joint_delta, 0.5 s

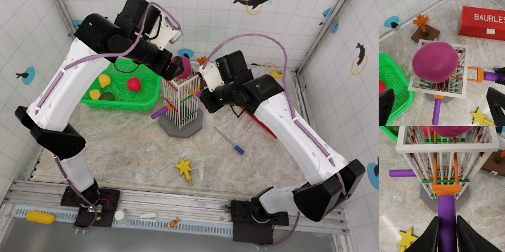R joints 36 80 84 -54 -7 -6, 290 -74 281, 47 46 -75, 70 -72 -1, 18. L joints -39 103 132 -76 0 1, 337 43 376, 54 -42 -73, -62 -79 0, 95. Camera -156 -47 829, 52 2 -85, 8 -100 2

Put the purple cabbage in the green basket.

R500500500501500500482 L506456279762499496501
